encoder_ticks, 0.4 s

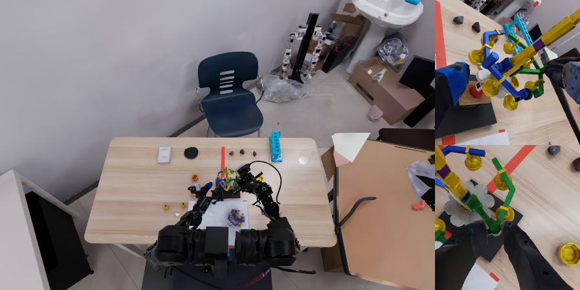R joints 12 20 -21 93 21 17 -47, 358 -66 157, 60 43 -67, 61 -79 5, 9. L joints 0 -25 39 82 -66 -10 -17, 329 37 161, 87 -49 -10, -28 -65 71, 79. Camera -139 9 1249, 53 2 -85, 1 -100 -2
2186,2275,1813,3109,2289,2242,1513,9,2049,1760,2487,2976,1298,1932,1857,79

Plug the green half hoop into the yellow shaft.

2188,2263,1805,3109,2283,2234,1509,0,2049,1760,2487,2976,1298,1932,1857,80
